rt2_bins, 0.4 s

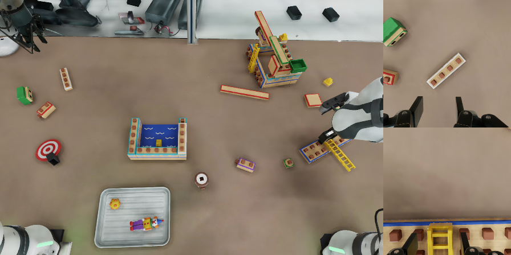R 411 -544 42, 0 0 -100, 47 -88 0, 57. L 713 603 222, 0 0 -100, 96 -28 0, 44. Camera 11 -1 904, 45 0 -89, 2 -100 1

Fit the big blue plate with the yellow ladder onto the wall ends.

0 128 128 128 128 128 128 203 128 128 128 128 128 128 126
